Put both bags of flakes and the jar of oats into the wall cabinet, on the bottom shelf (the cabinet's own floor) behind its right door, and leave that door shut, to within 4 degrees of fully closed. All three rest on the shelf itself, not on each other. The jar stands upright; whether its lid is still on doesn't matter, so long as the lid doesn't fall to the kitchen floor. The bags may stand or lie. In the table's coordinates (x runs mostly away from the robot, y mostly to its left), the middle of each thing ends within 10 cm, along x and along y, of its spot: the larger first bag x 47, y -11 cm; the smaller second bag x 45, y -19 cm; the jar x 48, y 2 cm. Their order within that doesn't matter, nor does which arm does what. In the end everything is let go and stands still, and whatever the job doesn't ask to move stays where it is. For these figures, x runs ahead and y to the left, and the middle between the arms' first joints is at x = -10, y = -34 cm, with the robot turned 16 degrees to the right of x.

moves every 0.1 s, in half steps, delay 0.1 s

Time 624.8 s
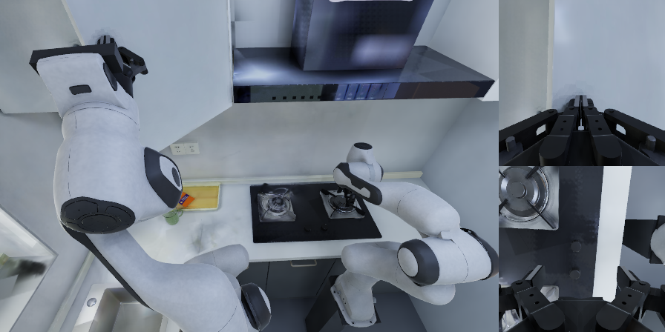C542 R619724432502600498508498400085e624638315 L436526367474473593597498526001e486655288

L432490565495520503499
L436492567493520503499
L438492568493520503499
L441492572493522503499
L442492576495522503499
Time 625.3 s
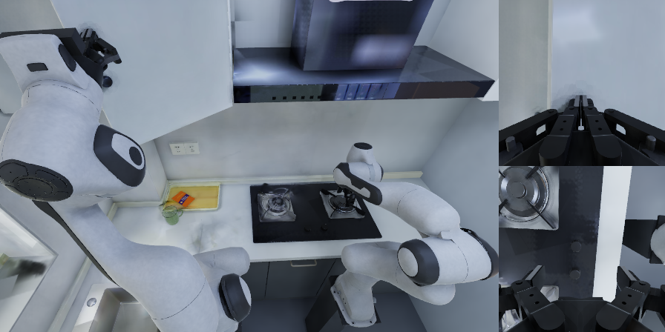C542 R619724432502600498508498400085e624638315 L423526379483477596598498517001e474649293

L446492577495520503499
L450492582495520503499
L453492584495520503499
L455490584495520503499
L459490587493520505499
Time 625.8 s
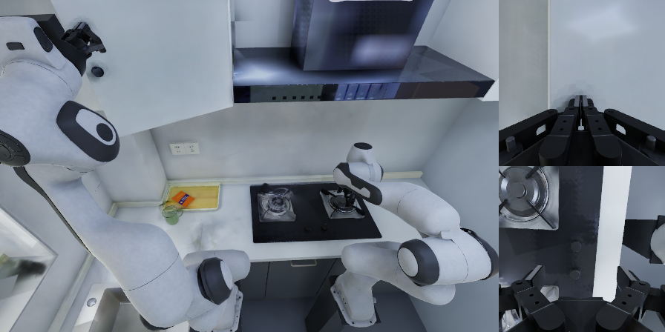C542 R619724432502600498508498400085e624638315 L413526394492482598600498508001e463643301

L463490590493520505499
L467490588495518503499
L471488591495518503499
L474488593497518504499
L482488566499514504499
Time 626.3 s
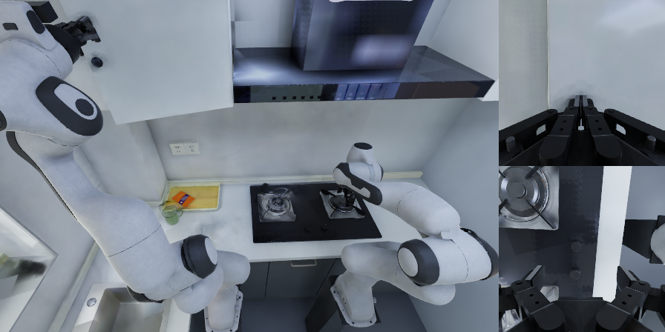C542 R619724432502600498508498400085e624638315 L406526411501488599600498498001e454638314

L487488559499512504499
L489490551499512504499
L489492545499512504499
L487492545499512504499
L488494539501510504499
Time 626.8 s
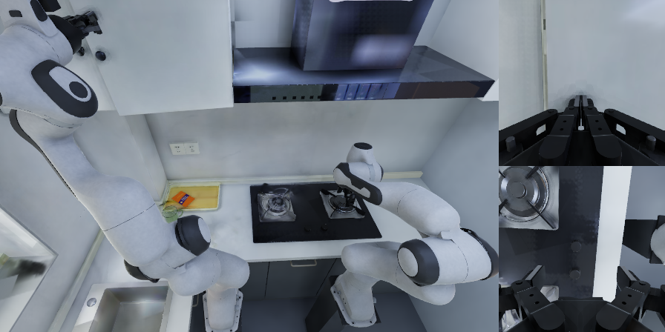C542 R619724432502600498508498400085e624638315 L403525422508491599600498492001e449635326

L491494535502508502499
L492494525502508502499
L493496517500508502499
L492498511502508502499
L493498507502506502499
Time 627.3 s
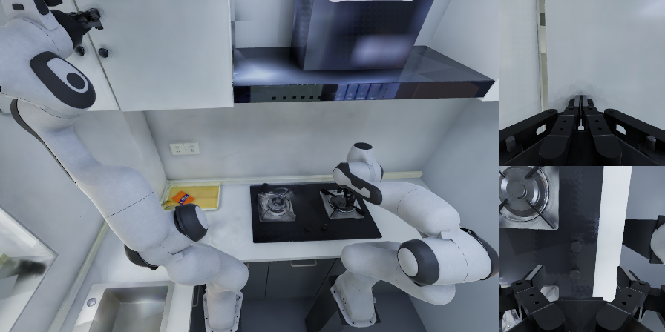C542 R619724432502600498508498400085e624638315 L403525428511492599599499489001e447634333

L492502475502506502499
L486506443
L481510420502504500540
L479514410502506500540
L482518415502506498540
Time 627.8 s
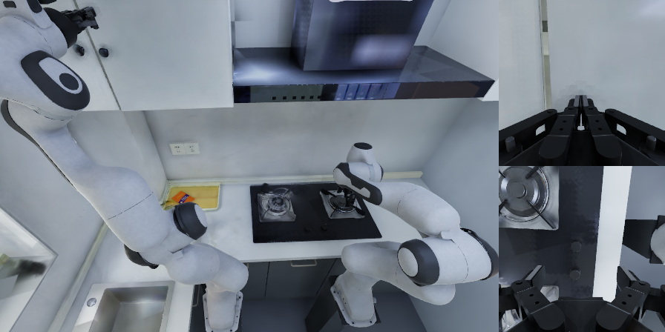C542 R619724432502600498508498400085e624638315 L402523422510492599599500490009e446634333

L485522437502508498540
L489524454502508498540
L490526468500508498540
L492528473500508500531
L492526475500508500518
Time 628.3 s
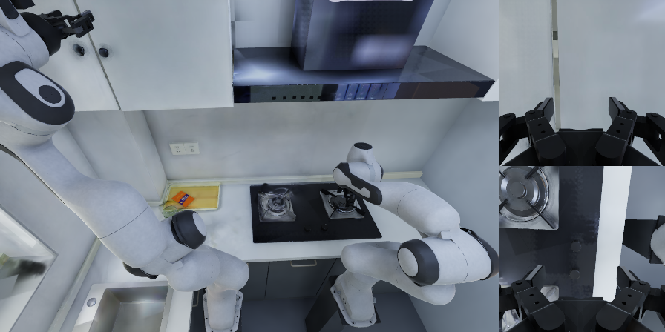C542 R619724432502600498508498400085e624638315 L400523411510491599600500490073e447635328

L490526474500508500505
L490526474500508500500
L489526476500508500500
L491526476500508500500
L491524480500508500500
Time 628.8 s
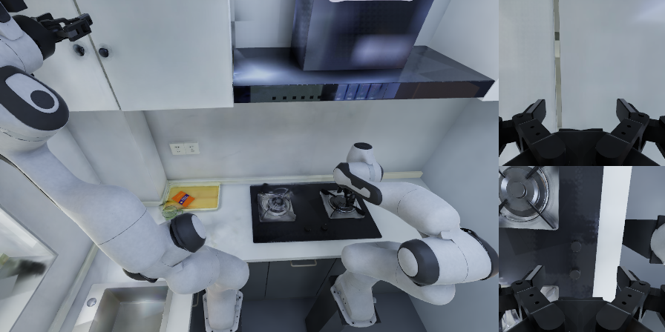C542 R619724432502600498508498400085e624638315 L400523407510491599599500490085e446636326

L492524487500508500500
L493524491500506500500
L493524495500506500500
L493524495500506502500
L493522495500506500500
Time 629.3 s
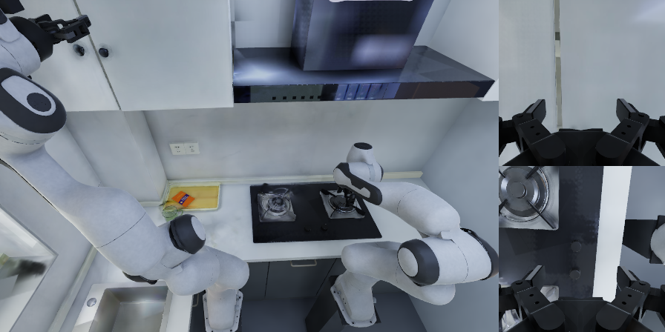C542 R619724432502600498508498400085e624638315 L400524406511491599599500489085e446636324

L492520497500506500500
L494518501
L497514508
L501508510
L501502510
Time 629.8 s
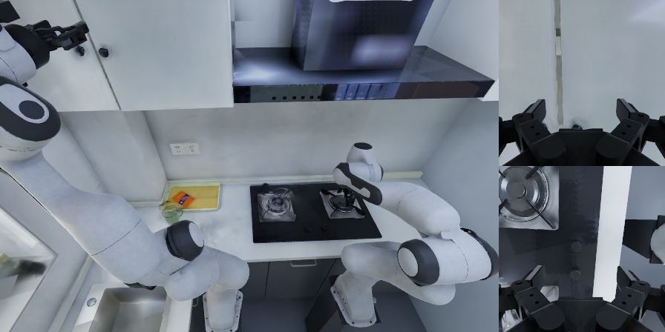C542 R619724432502600498508498400085e624638315 L399527404514491599599500486085e446637321

L501496506
L497494504
L496494501
L496496501
L498496502
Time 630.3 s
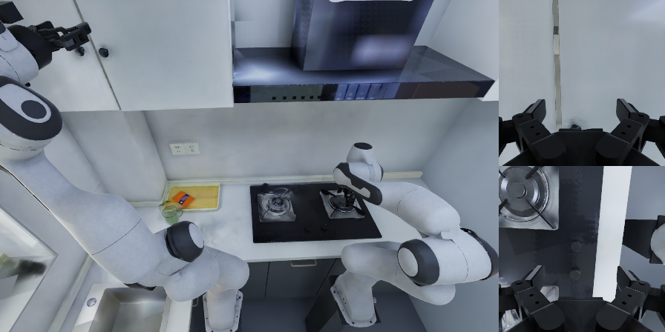C542 R619724432502600498508498400085e624638315 L399527405514491599599500486085e446637321

hold
hold
hold
hold
hold
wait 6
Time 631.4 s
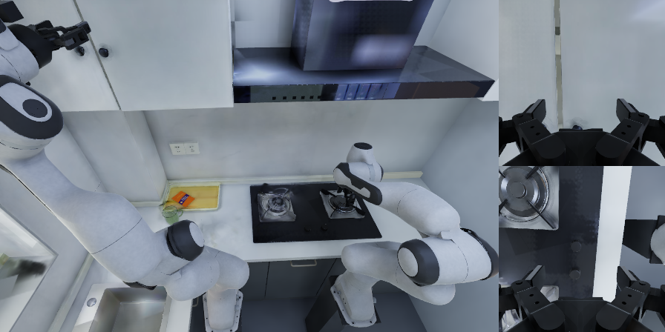C542 R619724432502600498508498400085e624638315 L399527405513491599599500487085e446637321

done
